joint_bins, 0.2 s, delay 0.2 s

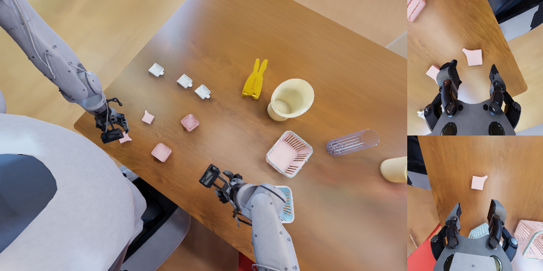R joints -25 -23 2 -111 -49 -46 35, 289 -185 101, -8 41 -91, 98 20 0, 65. L joints -21 -35 83 -124 71 -8 -8, 123 258 54, -13 -32 -94, -93 38 0, 67. Camera 223 -144 847, 18 18 -97, 73 -68 1

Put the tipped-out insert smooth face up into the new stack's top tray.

128 128 128 128 128 128 128 139 154 118 112 140 123 137 125 140
